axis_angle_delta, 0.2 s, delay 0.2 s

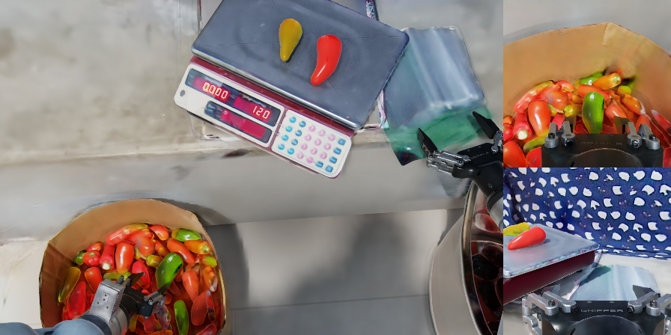R 539 -347 558, 93 24 -29, 24 -97 -1, 104. L 360 212 257, 51 -28 -81, -47 -88 0, 57. Camera 127 23 1381, 39 -3 -92, -8 -100 0

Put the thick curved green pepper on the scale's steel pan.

left position: 0.2 0.0 -1.7; rotation: 0.05 0.70 0.71 0.6; gripper: 5.7
